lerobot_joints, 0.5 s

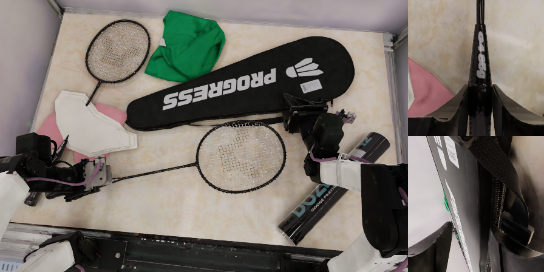R joints 6 118 42 51 -3 88, 473 -213 35, 89 15 -44, -43 -7 -90, 40. L joints 21 75 37 -58 33 95, 174 306 49, 10 -54 -84, -95 -29 7, 26. Camera 149 3 776, 25 3 -97, 10 -99 -1
{"right_j1.pos": 5.8, "right_j2.pos": 117.7, "right_j3.pos": 42.1, "right_j4.pos": 50.8, "right_j5.pos": -2.9, "right_j6.pos": 88.4, "right_grip.pos": 47, "left_j1.pos": 20.6, "left_j2.pos": 74.9, "left_j3.pos": 37.3, "left_j4.pos": -57.9, "left_j5.pos": 33.1, "left_j6.pos": 94.8, "left_grip.pos": 29}

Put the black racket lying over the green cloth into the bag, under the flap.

{"right_j1.pos": 5.8, "right_j2.pos": 118.0, "right_j3.pos": 42.1, "right_j4.pos": 51.5, "right_j5.pos": -2.8, "right_j6.pos": 88.4, "right_grip.pos": 0, "left_j1.pos": 20.6, "left_j2.pos": 74.9, "left_j3.pos": 37.3, "left_j4.pos": -57.9, "left_j5.pos": 32.8, "left_j6.pos": 94.8, "left_grip.pos": 0}
